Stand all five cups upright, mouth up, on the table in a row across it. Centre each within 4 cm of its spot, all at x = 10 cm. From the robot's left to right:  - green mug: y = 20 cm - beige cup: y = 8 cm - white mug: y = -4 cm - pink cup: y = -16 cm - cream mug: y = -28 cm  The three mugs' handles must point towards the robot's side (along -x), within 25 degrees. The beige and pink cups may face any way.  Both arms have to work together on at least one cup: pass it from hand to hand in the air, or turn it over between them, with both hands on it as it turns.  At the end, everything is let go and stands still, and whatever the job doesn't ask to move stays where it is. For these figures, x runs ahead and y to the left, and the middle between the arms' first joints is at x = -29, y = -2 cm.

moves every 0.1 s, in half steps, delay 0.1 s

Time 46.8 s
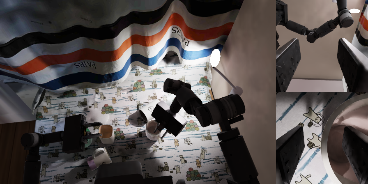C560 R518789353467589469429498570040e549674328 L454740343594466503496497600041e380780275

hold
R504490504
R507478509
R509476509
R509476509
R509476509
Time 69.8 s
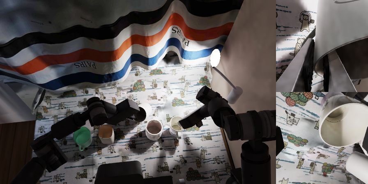C560 R551773367476594523419493442086e560648308 L488781369549586510580450535008e397731324

L479502454455466503493e495478508
L477498447451464505493e495476508
L478492443451464507493e495474508
L480486444453464509493e495474506
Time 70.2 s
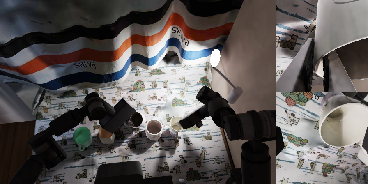C560 R551773367476594523419493442086e560648308 L484781359546589493568470567008e396727325

L481482448457468510493e495476506
L485482454465474508493e496480504
L487484467473480507493e496486504
L492490481483488504493e500492502
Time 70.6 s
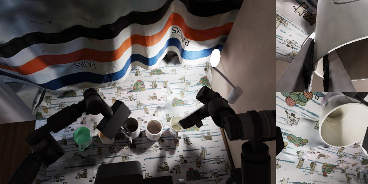C560 R551773367476594523419493442086e560648308 L480777349543588477553496585008e396723326

L499496492494496501493e500498500
hold
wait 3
L500512502502500502493
L502524504
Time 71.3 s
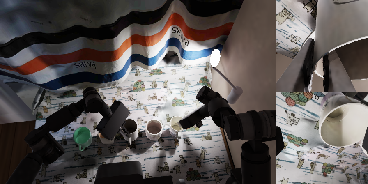C560 R551773367476594523419493442086e560648308 L480777348542588476552499586008e396723326

L504528504504500502493
L504522502e517540490
L502514500e517542488
L500512498
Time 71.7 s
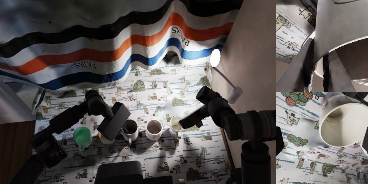C560 R551773367476594523419493442086e560648308 L480783349541588477551498586008e398727325

L500506498500500500533
L500502500500500500533
L500500500500500500517
hold
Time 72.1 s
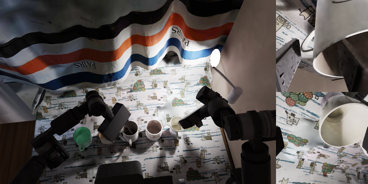C560 R551773367476594523419493442086e560648308 L480783349541588478551498586040e398729324

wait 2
L496490504
L489480505
L489476507e502498500
L489476507e506500499
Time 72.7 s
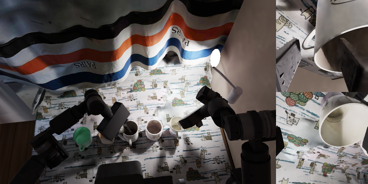C560 R551773367476594523419493442086e560648308 L479780350541588478551498586040e398728325

L489476505
L489476507
L494484503
L494484503
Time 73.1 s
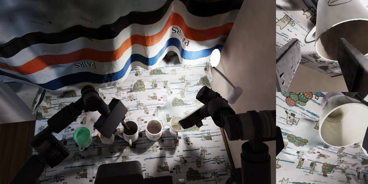C560 R551773367476594523419493442086e560648308 L477775351541588478551498586040e398726325

L489478507
L489476507
L489476507
L489474507
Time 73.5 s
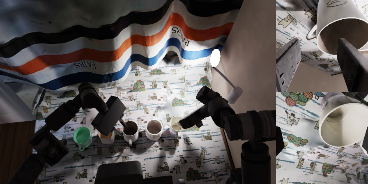C560 R551773367476594523419493442086e560648308 L475770352541588478551498586040e397723325

L489476505
L492486503
L494486503500500500540
L493482505500500500540
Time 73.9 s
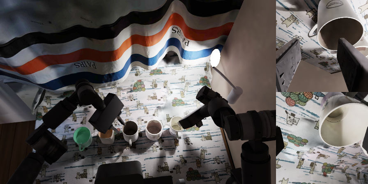C560 R551773367476594523419493442086e560648308 L473766353541588478551498586064e397721326

L496490504500500500522
L498498500500500500506
hold
hold
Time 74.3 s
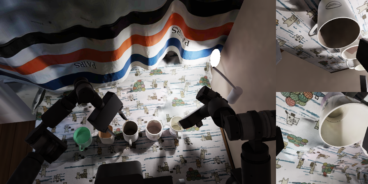C560 R551773367476594523419493442086e560648308 L472765354541588478551498586086e396720326

hold
hold
hold
hold
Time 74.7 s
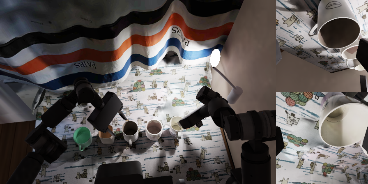C560 R551773367476594523419493442086e560648308 L472765354541588478551498586086e396720326

hold
hold
hold
hold
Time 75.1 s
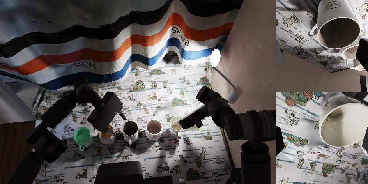C560 R551773367476594523419493442086e560648308 L472765354541588478551498586086e396720326

hold
hold
hold
hold
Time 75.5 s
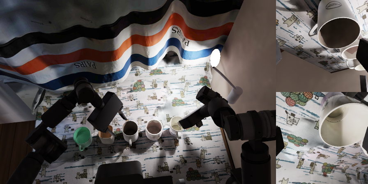C560 R551773367476594523419493442086e560648308 L472765354541588478551498586086e396720326

done
